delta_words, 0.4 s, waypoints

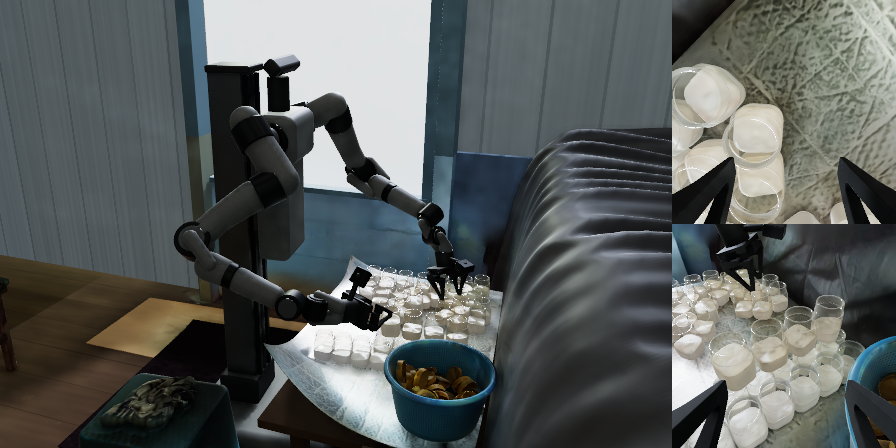R 109 745 1410, 74 27 61, 64 0 -77, 74. L 350 850 1705, 16 95 -27, -86 0 -50, 65. Base. Camera 978, 0 34 94, 100 0 0

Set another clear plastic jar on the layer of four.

R right 0 tipaway 0 close 1 L right 24 down 25 away 17 tipaway 1 ccw 1 open 1 B500500500
